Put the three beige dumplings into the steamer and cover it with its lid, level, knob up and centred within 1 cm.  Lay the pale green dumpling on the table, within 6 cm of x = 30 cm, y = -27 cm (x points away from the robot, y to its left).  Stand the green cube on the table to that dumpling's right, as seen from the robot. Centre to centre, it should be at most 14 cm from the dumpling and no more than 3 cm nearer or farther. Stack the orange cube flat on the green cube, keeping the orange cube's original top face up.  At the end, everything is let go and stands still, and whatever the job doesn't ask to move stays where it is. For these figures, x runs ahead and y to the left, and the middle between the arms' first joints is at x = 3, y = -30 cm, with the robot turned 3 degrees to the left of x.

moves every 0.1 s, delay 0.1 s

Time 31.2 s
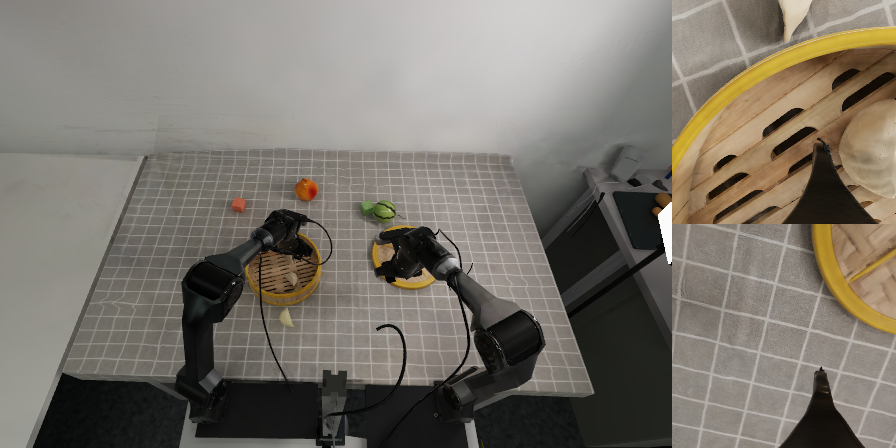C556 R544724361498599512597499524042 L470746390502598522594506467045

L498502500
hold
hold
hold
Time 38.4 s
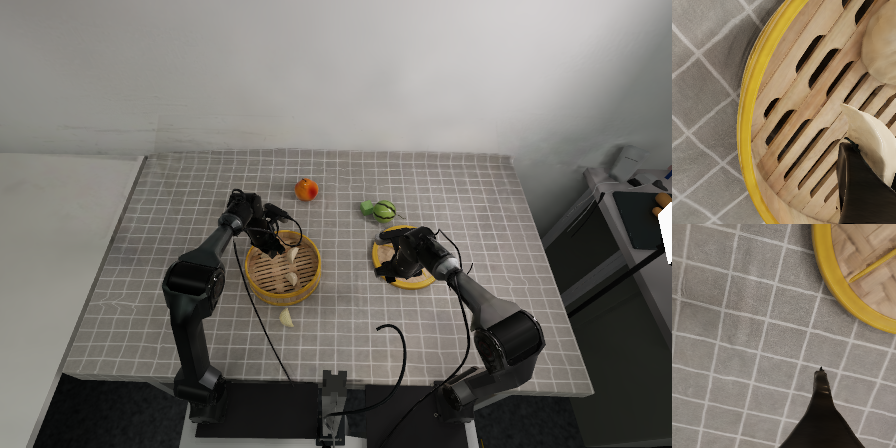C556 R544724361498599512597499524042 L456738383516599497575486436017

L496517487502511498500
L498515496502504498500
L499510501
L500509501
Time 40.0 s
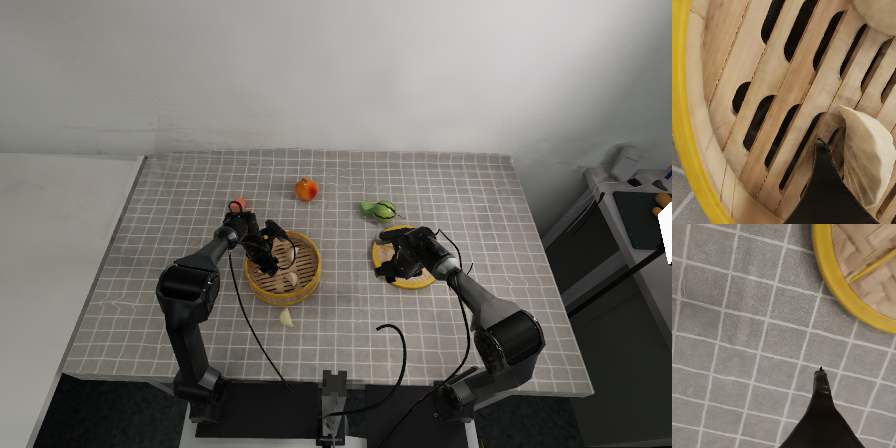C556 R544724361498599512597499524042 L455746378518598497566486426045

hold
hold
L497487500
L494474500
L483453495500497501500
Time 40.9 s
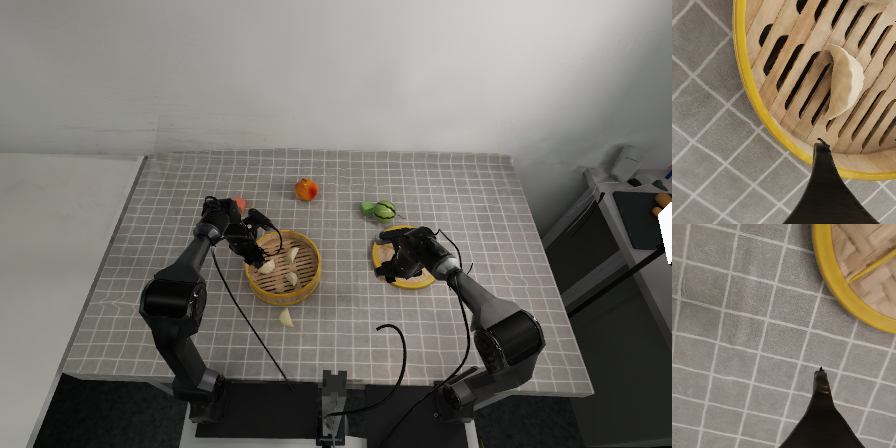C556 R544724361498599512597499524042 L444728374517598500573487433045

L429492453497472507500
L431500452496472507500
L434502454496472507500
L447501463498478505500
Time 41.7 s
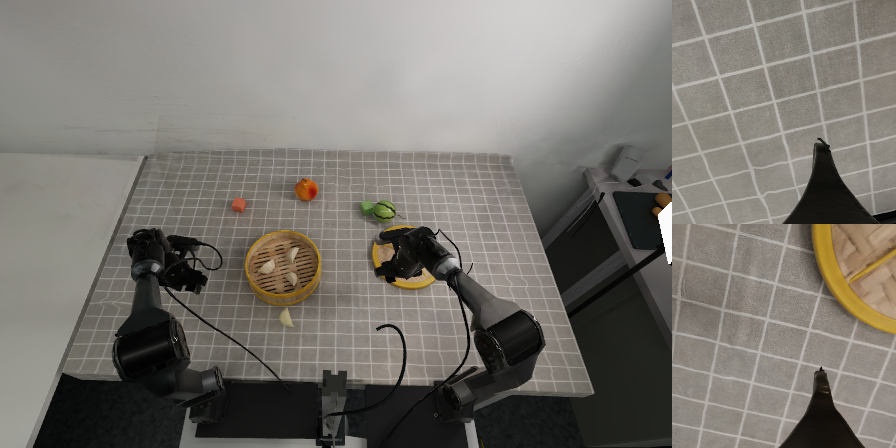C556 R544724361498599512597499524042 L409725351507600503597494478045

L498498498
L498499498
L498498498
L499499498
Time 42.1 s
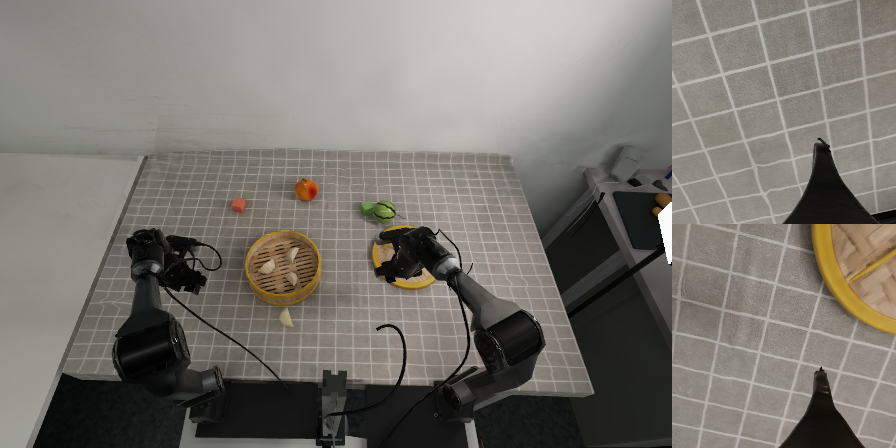C556 R544724361498599512597499524042 L409724351506600503597495478045

hold
hold
hold
R505502509503500501500
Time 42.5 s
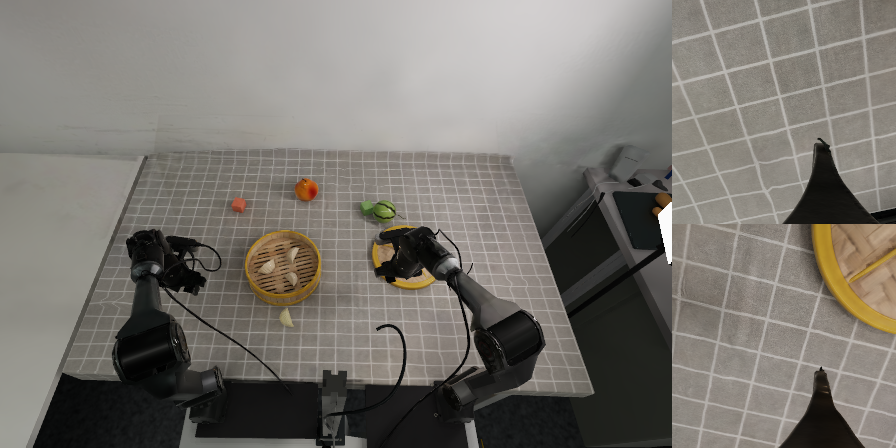C556 R544724361498599512597499524042 L408724350505600503597496477045

R511504518506501501500
R521508535511502502500
R528511547515503503500
R532514554517503503500
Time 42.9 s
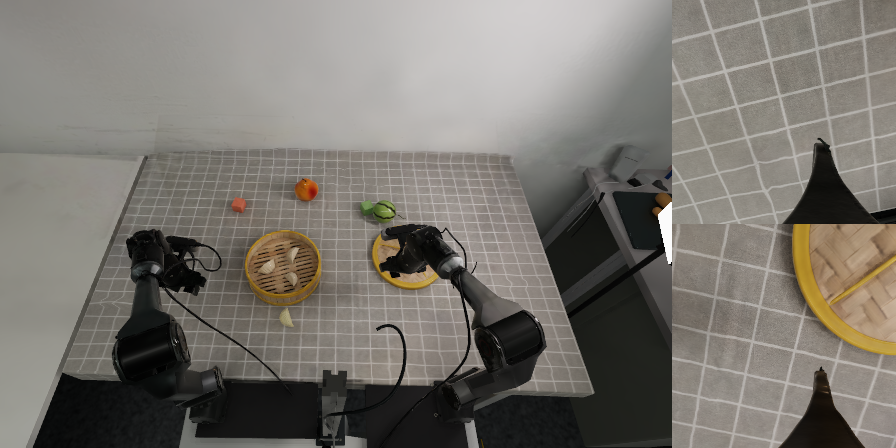C556 R549725368496598520598500520042 L408724350505600503597496478045

R532516555517503502500
R525514544514502502500
R518510534511501502500
R508507519506500501500
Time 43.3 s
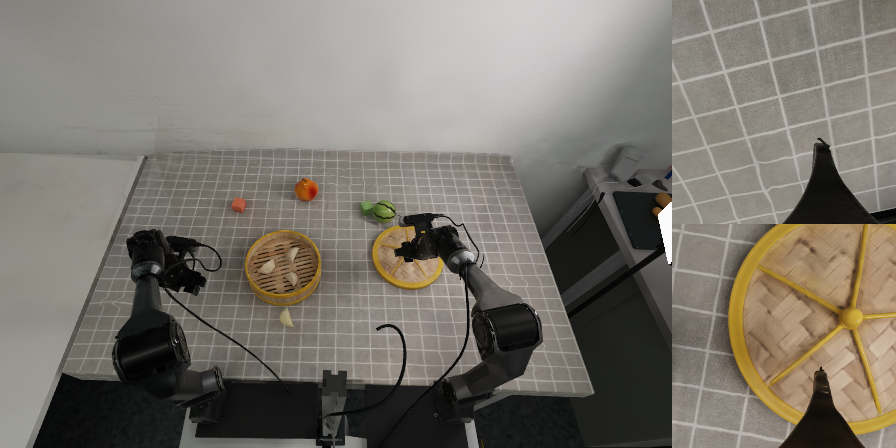C556 R560729384495593537599499516042 L408724350505600503597496478045

R503505509
R500504503
R499504501
R499504501
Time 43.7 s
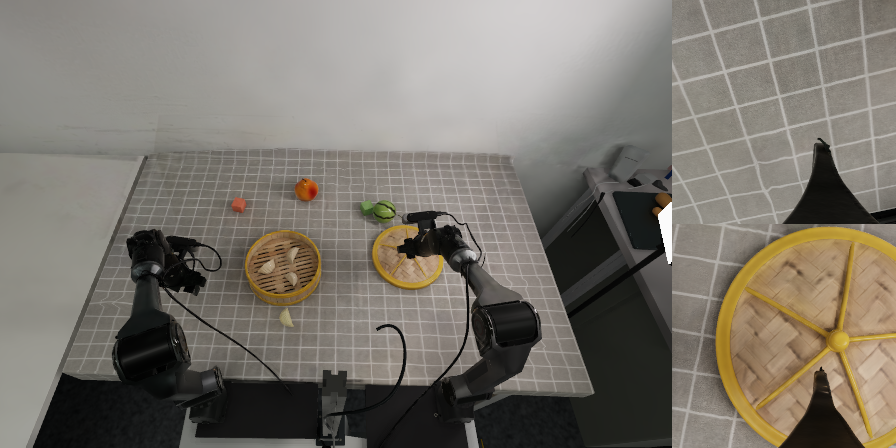C556 R561730387494591541599499516042 L408724350505600503597496478045

R500503501
R500503501
hold
hold
hold
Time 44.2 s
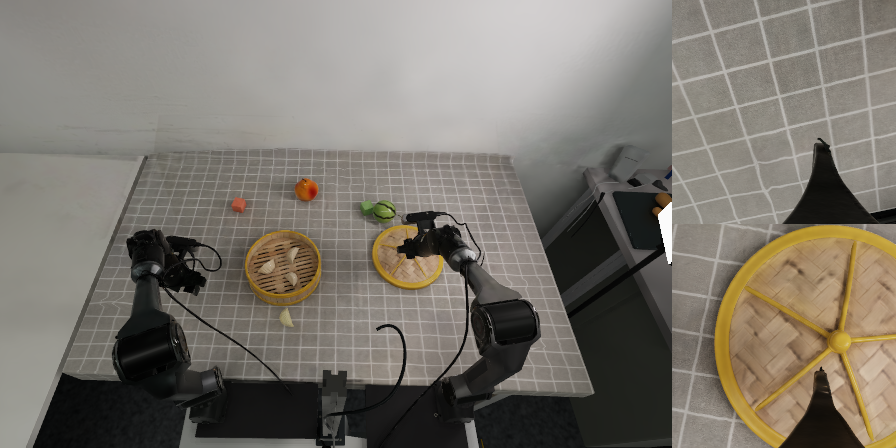C556 R561731387494591541599499516042 L408724350505600503597496478045

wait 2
R498510506
R496520511
R495528515
R495530516
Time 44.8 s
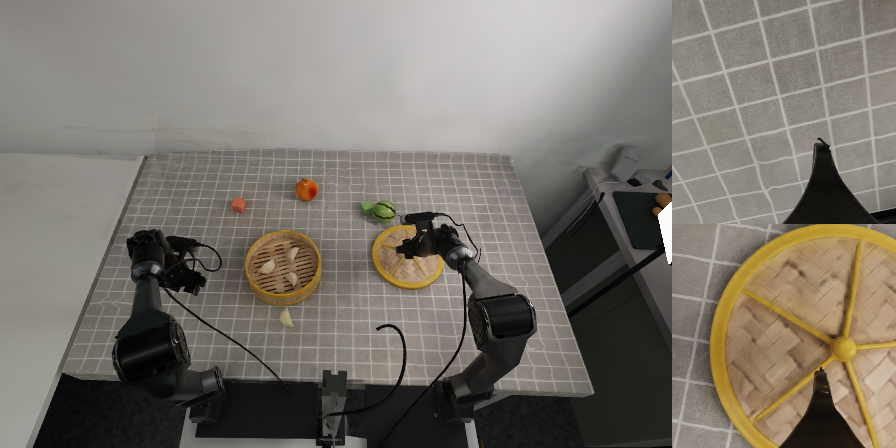C556 R561735390494591540599499516042 L408724350505600503597496478045

R495524513
R496518510
R496510506
R497506504
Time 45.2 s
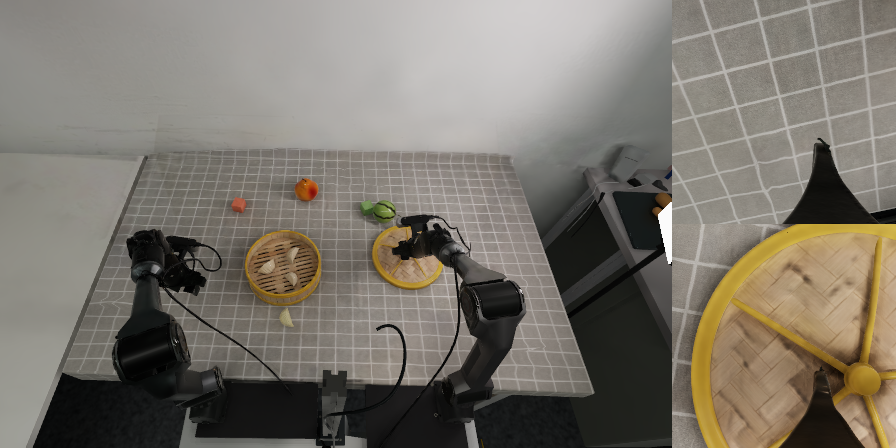C556 R560744393494592540599499516042 L408724350505600503597496478045

R497502502
R497500501
R498500500500500501494
R498499500500500501494
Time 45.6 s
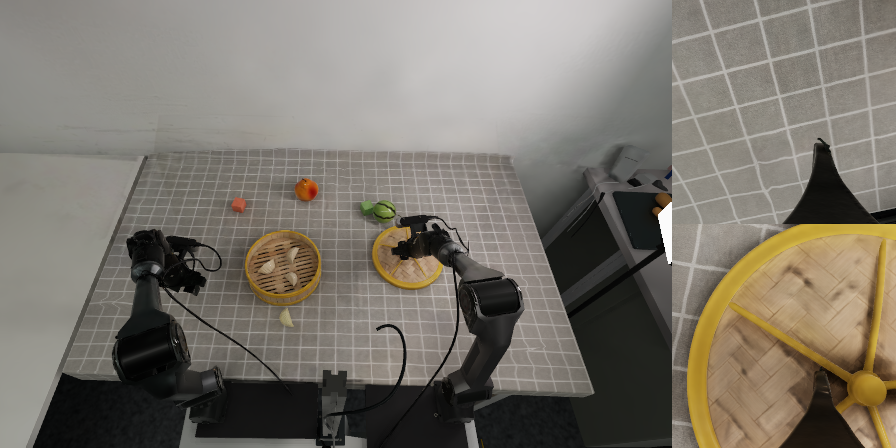C556 R560745394494591540599499516041 L408724350505600503597496478045

R498499500500500500488
R498500500500500500488
R499500500500500500488
R499500500500500500488
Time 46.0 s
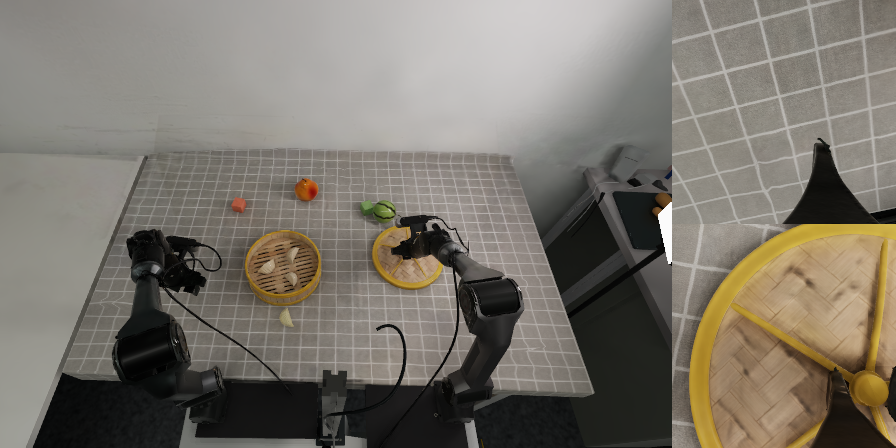C556 R560745394494591540599500516025 L408724350505600503597496478045

R499499500500500500488
R499499500500500500490
R499500500500500500491
R500500500500500500494
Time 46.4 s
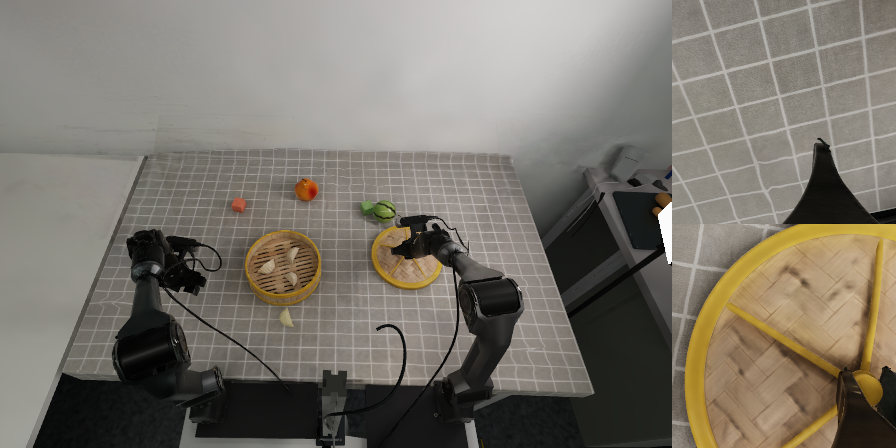C556 R560745394494591540599500516016 L408724350505600503597496478045

R500499501500500500494
R500499500500500500504
hold
hold
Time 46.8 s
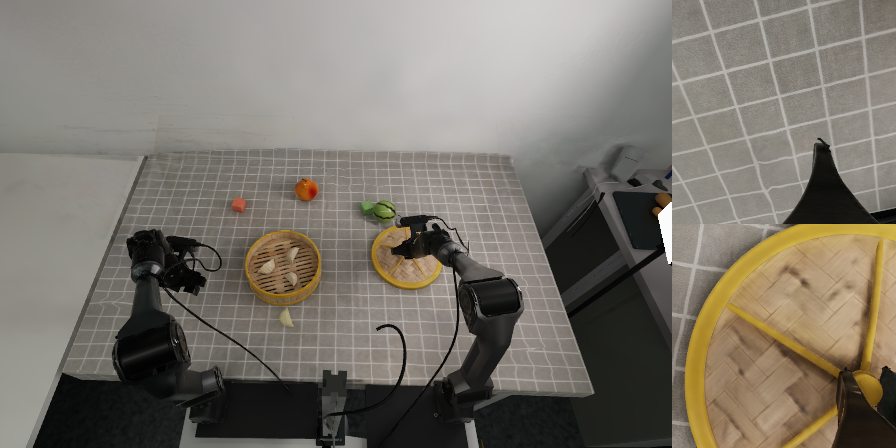C556 R560745394494591540599500516016 L408724350505600503597496478045

hold
R498486499
R495473498
R482453495500498500500
R470435495501496500500
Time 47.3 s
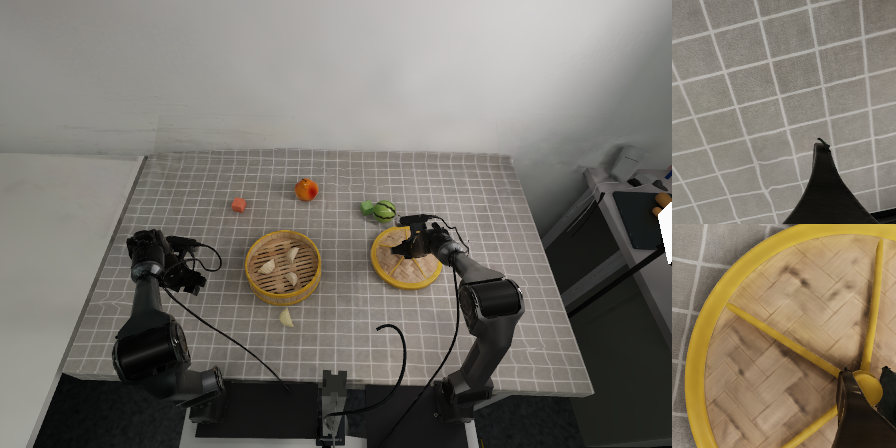C556 R558742393494592538599500516016 L408724350505600503597496478045

R450438493502493500500
R436450489502491500500
R426469486501489500500
R422481486500488501500
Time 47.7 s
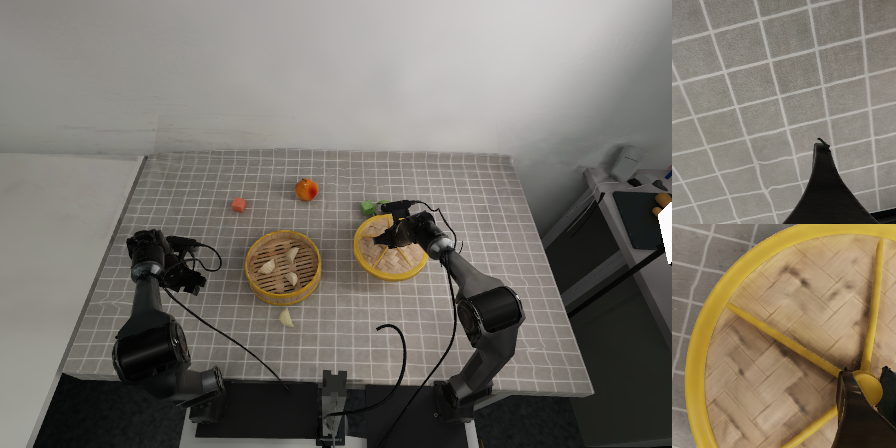C556 R541725391491592539597499525016 L408724350505600503597496478045

R420489487500487500500
R419492487500487500500
R419492488501487500500
R420491488501487501500
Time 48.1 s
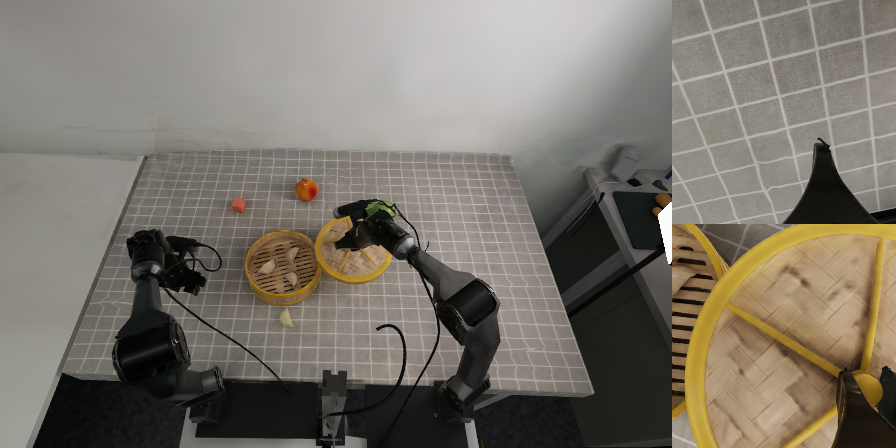C556 R513722387485592536592500539016 L408724350505600503597496478045

R420490488501487501500
R420490488502487501500
R422494488502487501500
R425497487503488502500
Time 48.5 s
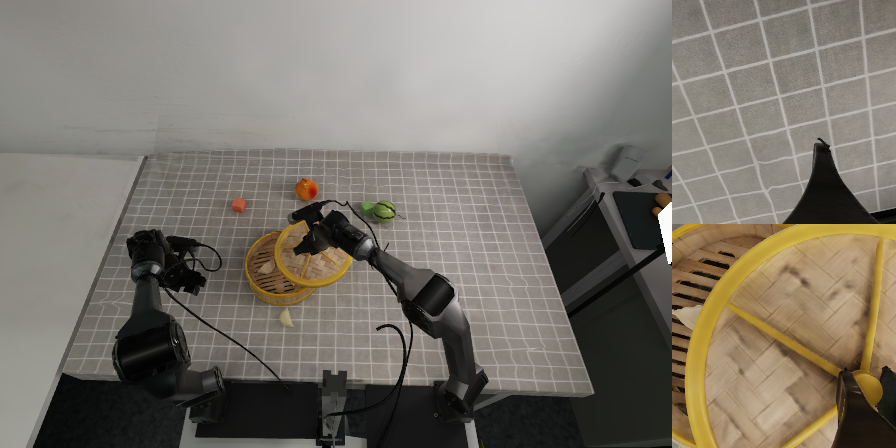C556 R484721383478591534585501553016 L408724350505600503597496478045

R445504490502491501500
R464510493501493500500
R484506498501496499500
R496499502
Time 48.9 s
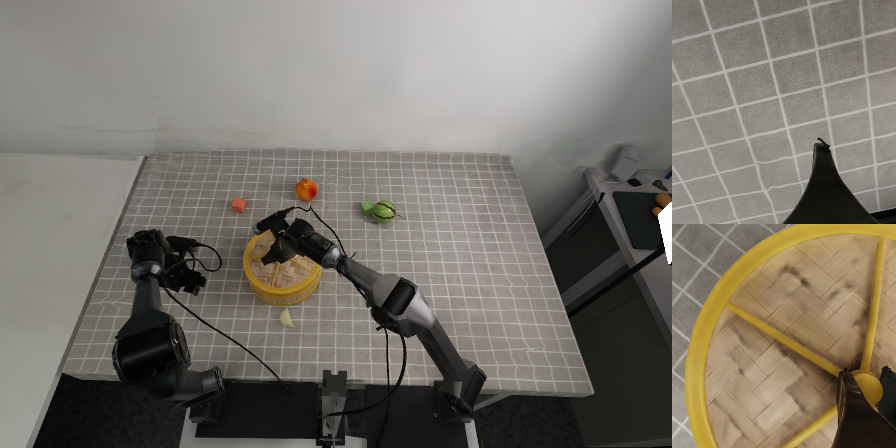C556 R465726380474591532579501561016 L408724350505600503597496478045

R500493502
R500490502
R500490502
R500490502
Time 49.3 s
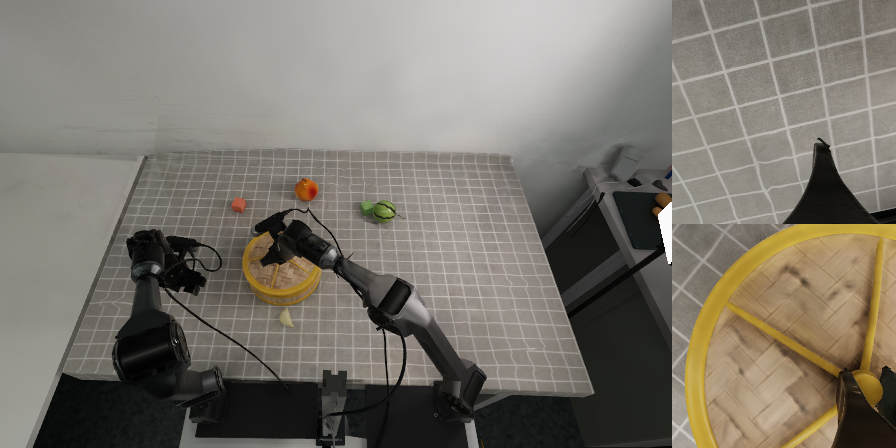C556 R464727380475591532579500561016 L408724350505600503597496478045

R500492502
R500494501
R500495501
R501497501
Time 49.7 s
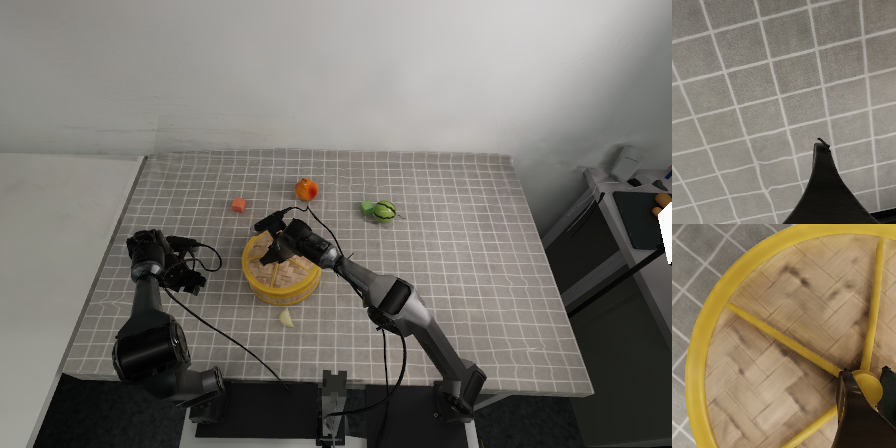C556 R464726380475591532578500562016 L408724350505600503597496478045

R501497500
hold
hold
hold
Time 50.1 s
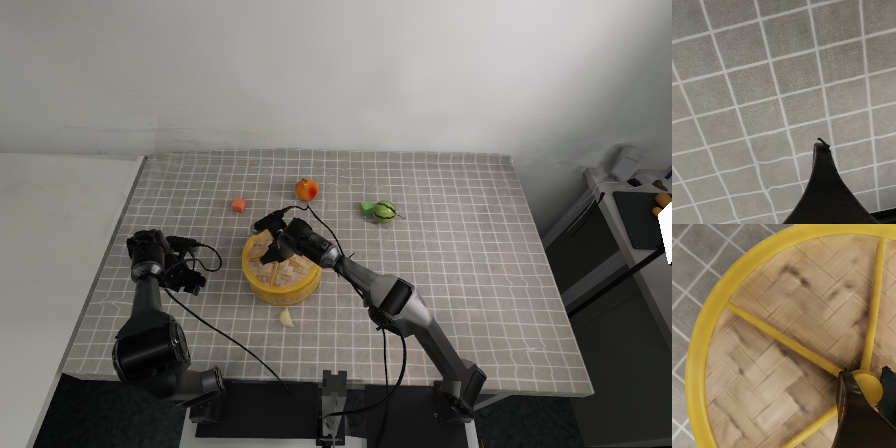C556 R464724380474591533578500562016 L408724350505600503597496478045

R500502500
R500502500
R500502500
R500502500
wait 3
R501504500
R501507499499501499500
R500509500
R499509500
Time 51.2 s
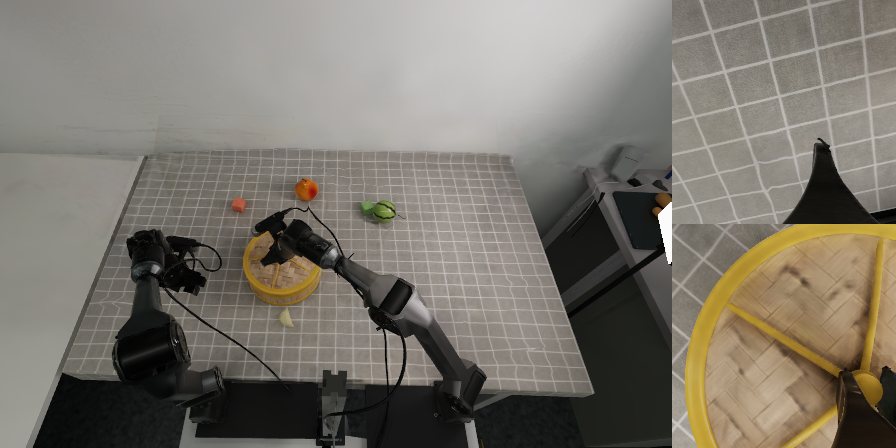C556 R465726380475591532578499563016 L408724350505600503597496478045

R499511500
R498510501
R498507501
R498506501
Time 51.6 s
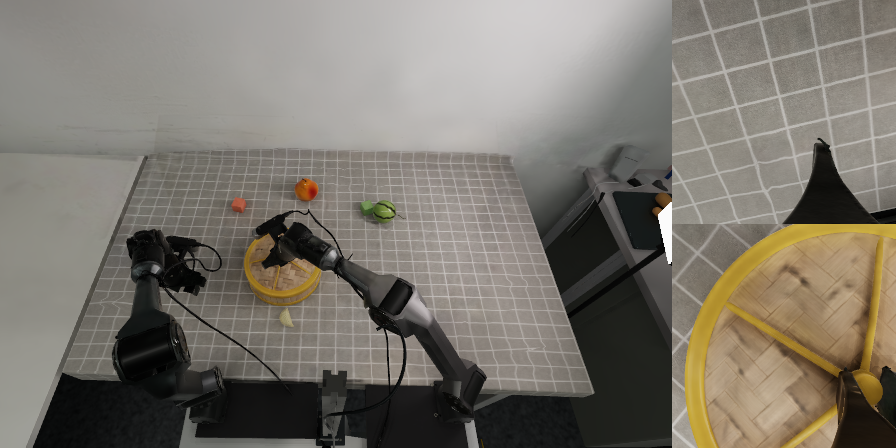C556 R465729379476592532578499562016 L408724350505600503597496478045

R499504501
R499503500
R499503500
R499503501
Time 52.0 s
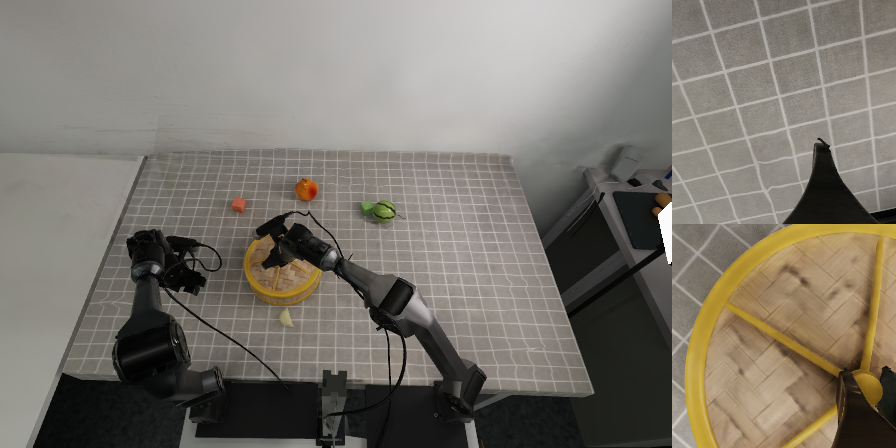C556 R465730379475591532578499562016 L408724350505600503597496478045

R499503501
R499502500
R499502500
R499502500
R500502500
hold
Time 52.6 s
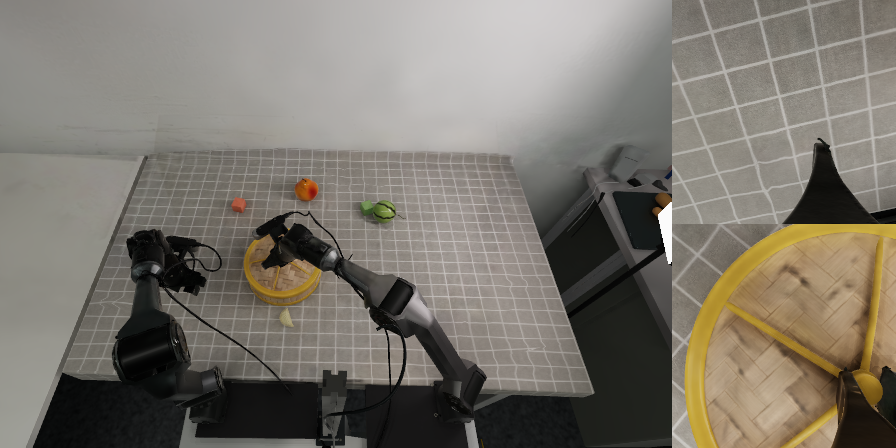C556 R465730380475591532579500562016 L408724350505600503597496478045

hold
hold
hold
R500501500500499500524
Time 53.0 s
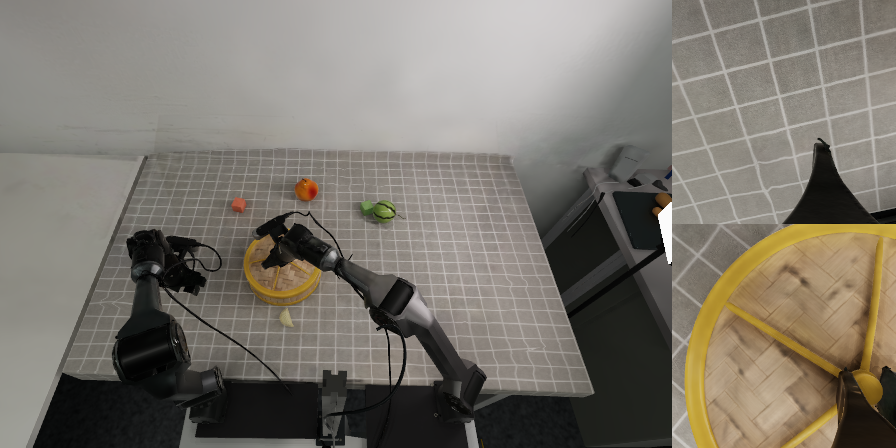C556 R465730380475591532579500562016 L408724350505600503597496478045

R500501500500500500524
R503493497500500500513
R505484494
R508472489500499501500
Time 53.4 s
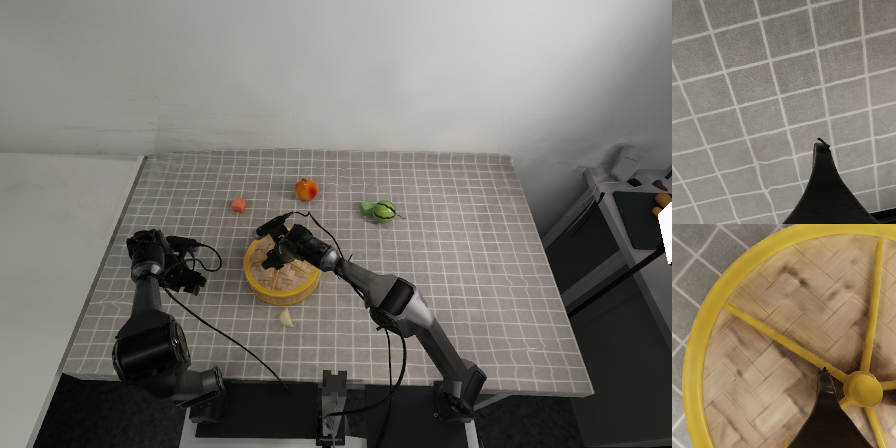C556 R465730380475591533578499562038 L408724350505600503597496478045

R512462485501499502500
R512465485
R510472486
R507485490
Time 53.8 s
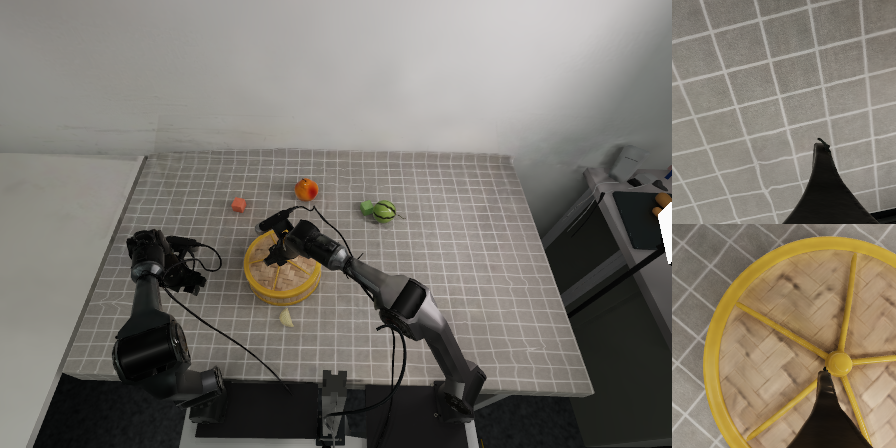C556 R467719377471589535578501562038 L408724350505600503597496478045

R505494492
R503497494
R503498495
R502498495
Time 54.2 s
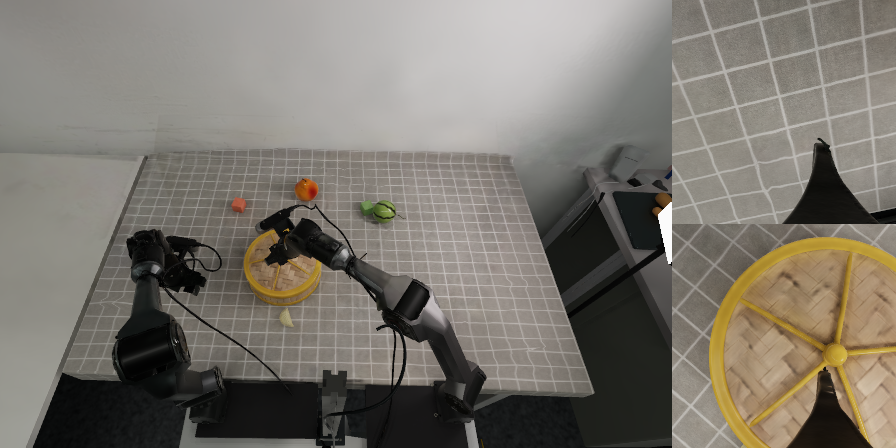C556 R468717376472589535578500562038 L408724350505600503597496478045

R502497495
R501497496
R501497498
R500497499
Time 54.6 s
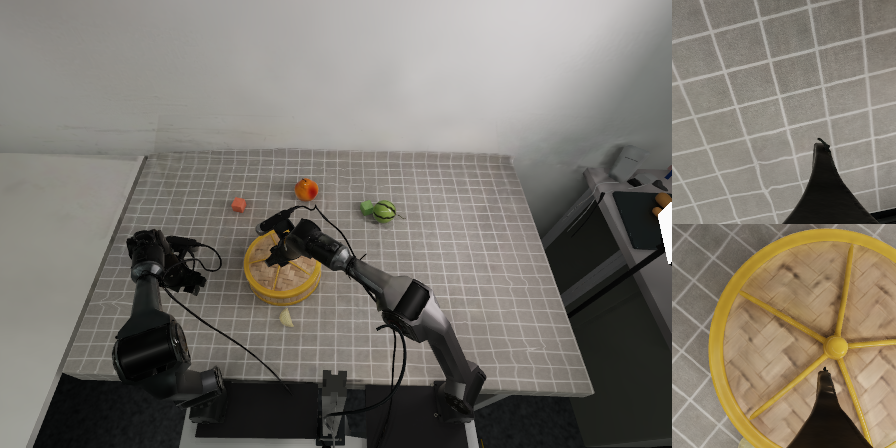C556 R469717375473590534578500562038 L408724350505600503597496478045

R499497500
R499498500
hold
hold
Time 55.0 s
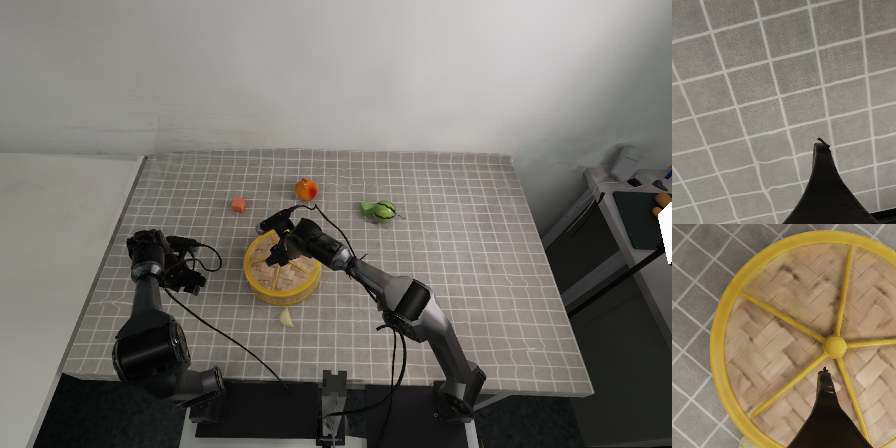C556 R469717375473590534578500562038 L408724350505600503597496478045

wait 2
R500504489498501500500
R501508480496504499500
R502515461491508498506
R502521448488512498506
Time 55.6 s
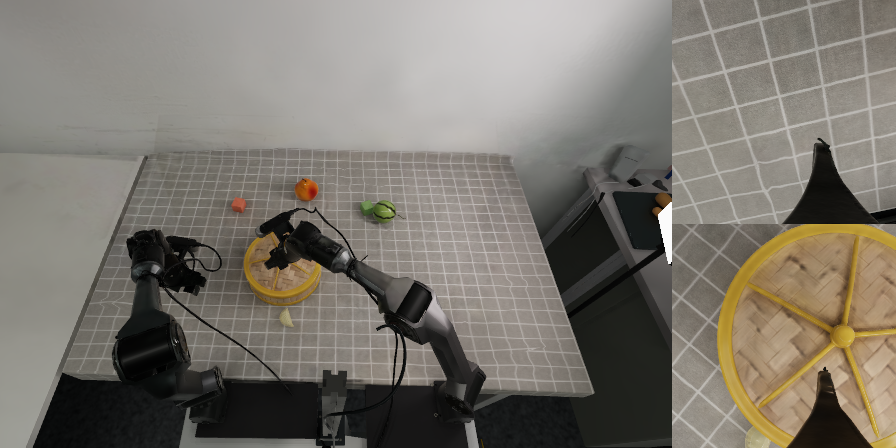C556 R469717371474591532579501561040 L408724350505600503597496478045

R504529439486515496507
R505533435486517495505
R506540443488515495505
R506545451490513495500
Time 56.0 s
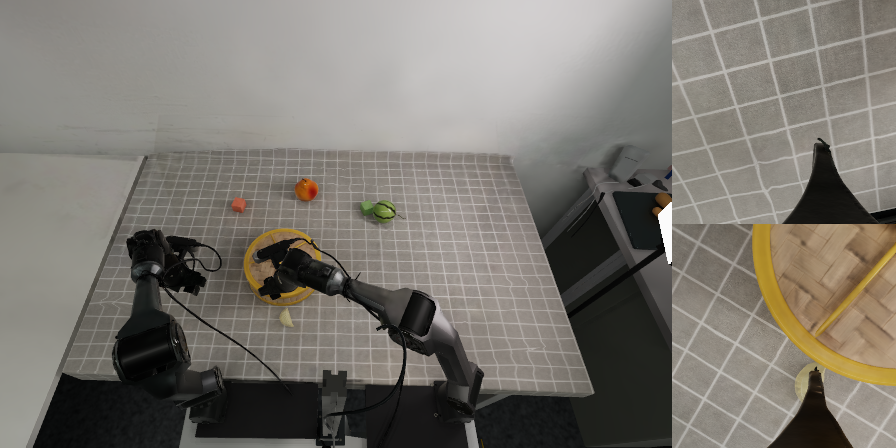C556 R469725351481596522588506548049 L408724350505600503597496478045

R504540470494509497500
R501534485497506500500
R499522496498504501500
R499514500
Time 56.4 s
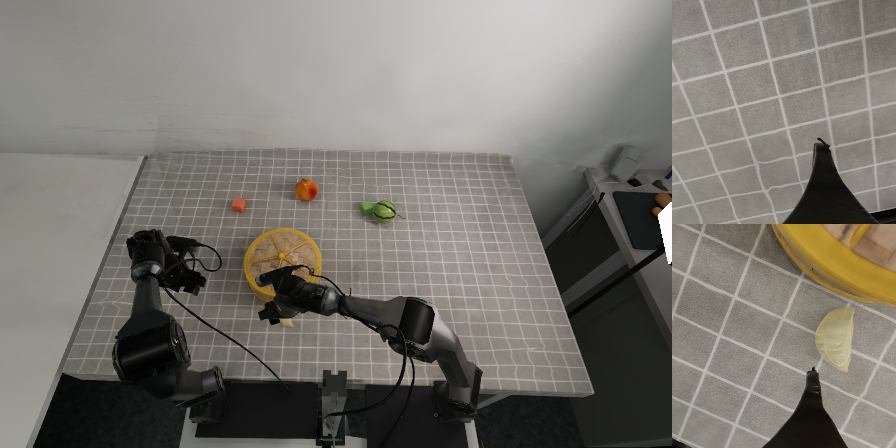C556 R471736341486597517592506539051 L408724350505600503597496478045

R500509500
R501508500
R501509501
R501507501
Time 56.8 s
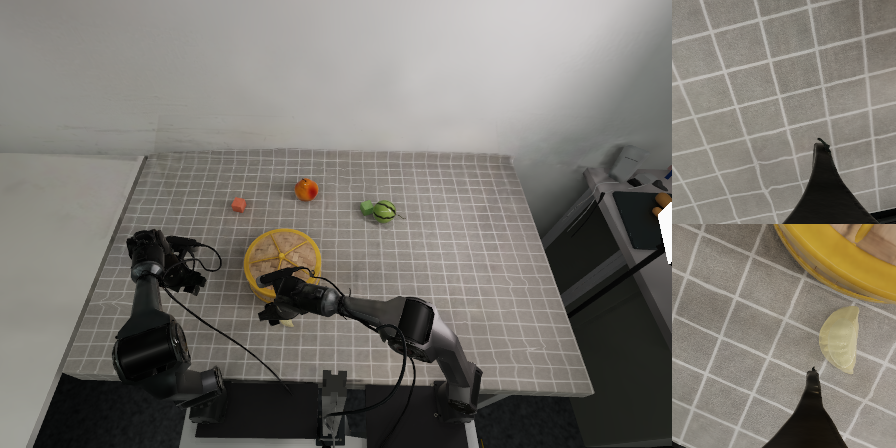C556 R470737340485597517592507539051 L408724350505600503597496478045

R501506501
R501503501
hold
hold
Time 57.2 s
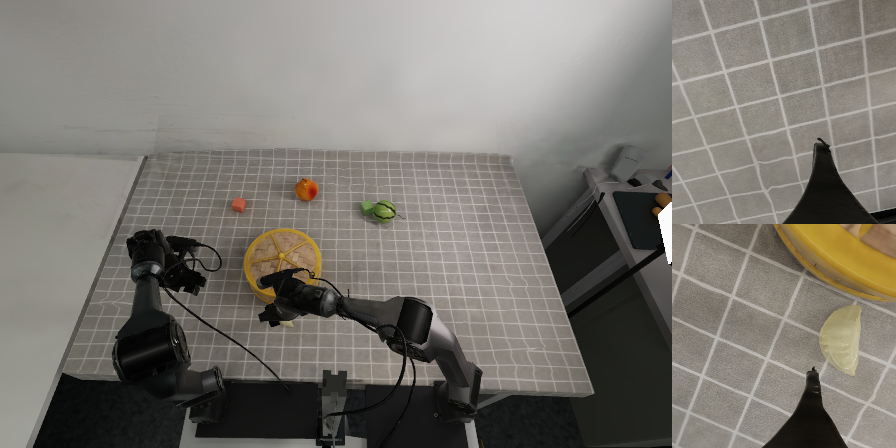C556 R470739340486598517592507538051 L408724350505600503597496478045

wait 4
R497512502
R495523505500502500500
R494532507
R495535507
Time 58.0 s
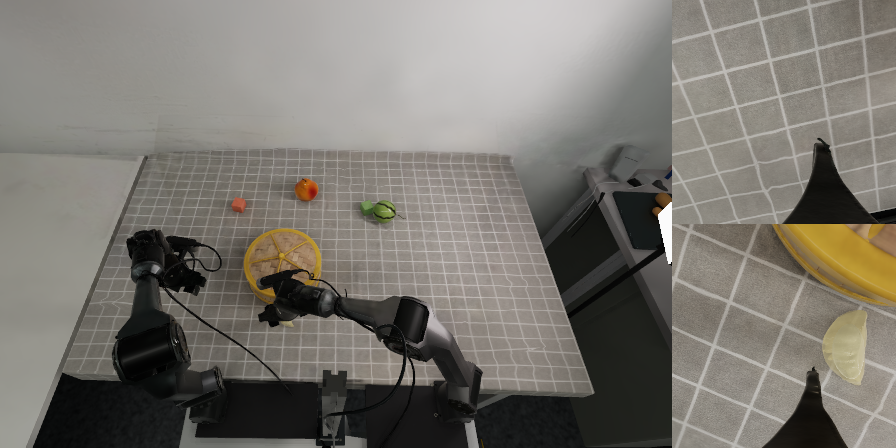C556 R469743341486598516593507537051 L408724350505600503597496478045

R495528506
R496521506
R497512505502499500495
R498506504502499500495
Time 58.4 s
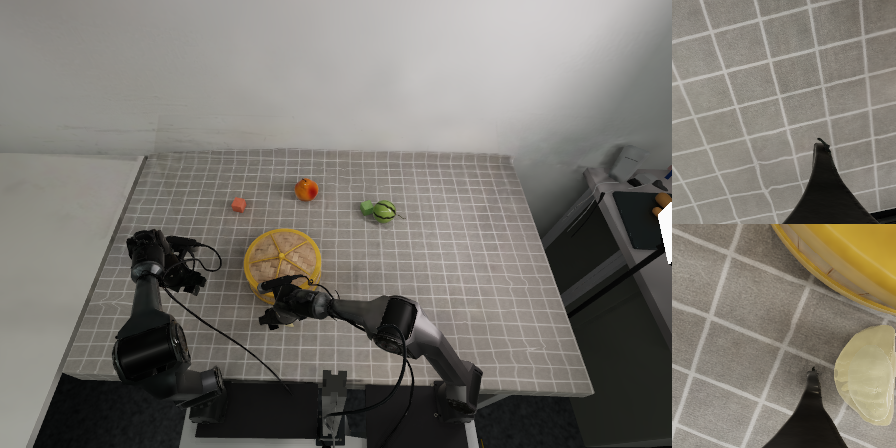C556 R468753342486598516593507536050 L408724350505600503597496478045

R499502503502500500494
R500501502501500500494
R500500502501499500494
R501500501501499499494
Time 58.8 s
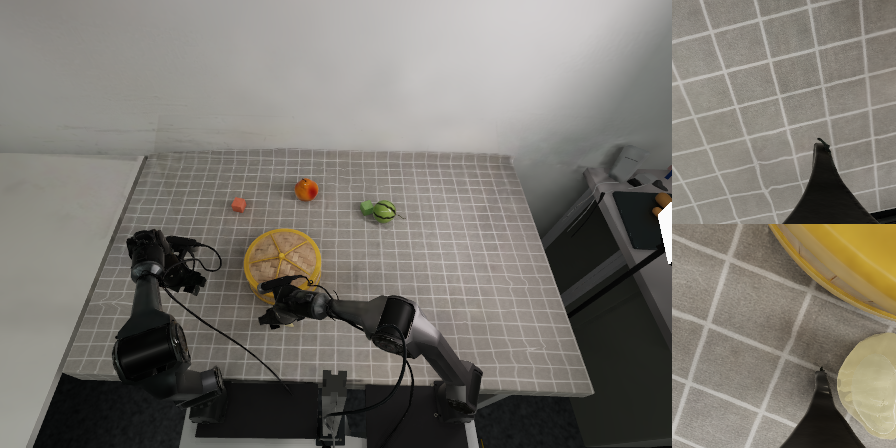C556 R468754343486598517593507535041 L408724350505600503597496478045

R501500501501499499494
R501500501501499499494
R500500501501499499494
R500500500500499500494
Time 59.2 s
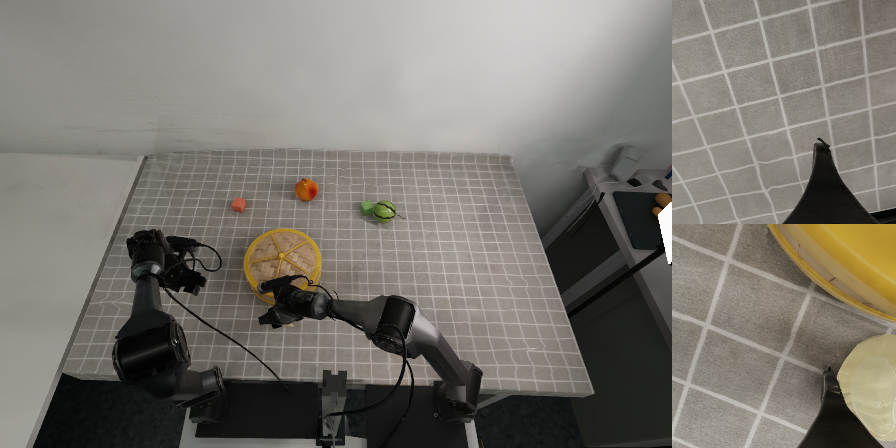C556 R468754343486598517593507536032 L408724350505600503597496478045

R500500500500500500494
R500500500500500500494
R500500500500500500494
R500500500500500500494
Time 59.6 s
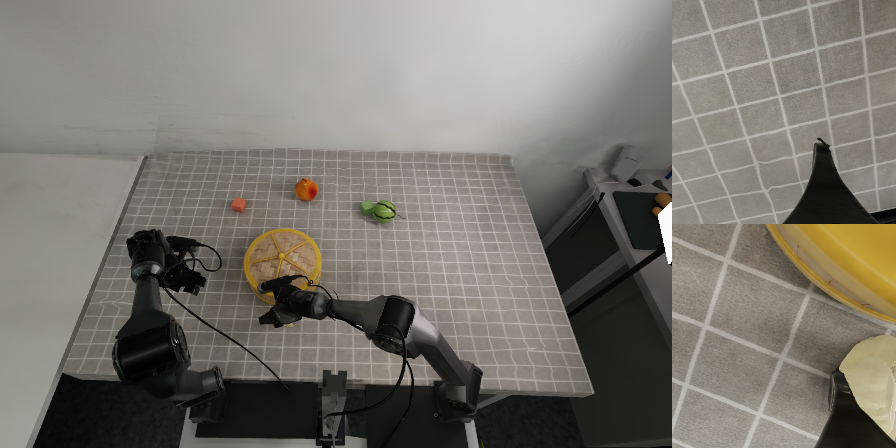C556 R468754343486598517593507536024 L408724350505600503597496478045

R500500500500500500494
R500500500500500500495
R500500500500500500495
R500500500500500500507
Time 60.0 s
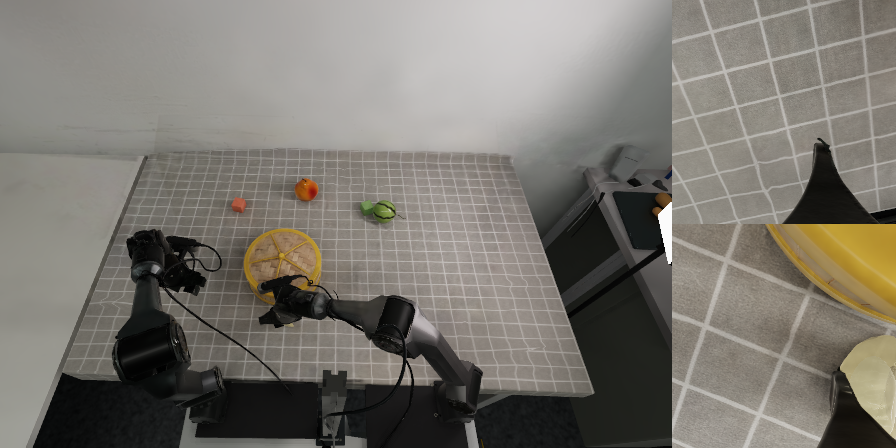C556 R468754343486598517593507536023 L408724350505600503597496478045

hold
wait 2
R505489497
R509478494
R518457488
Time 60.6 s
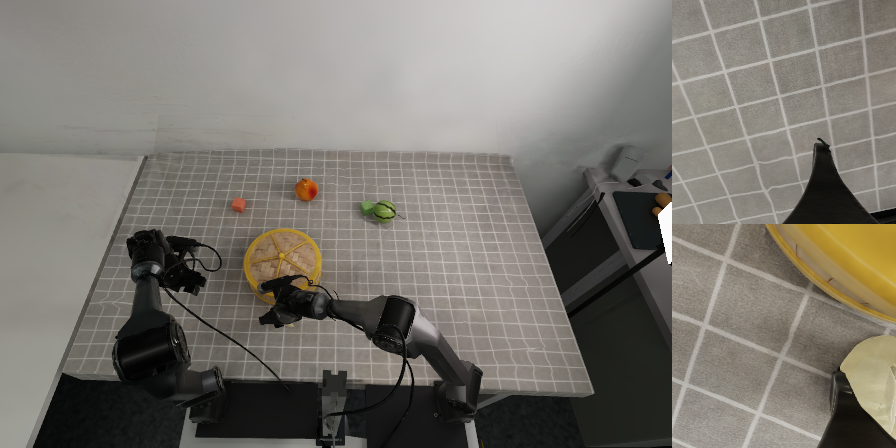C556 R468753343486598517593507536023 L408724350505600503597496478045

R524440484
R537436489500497500500
R545440496500494499500
R548476516499490499500
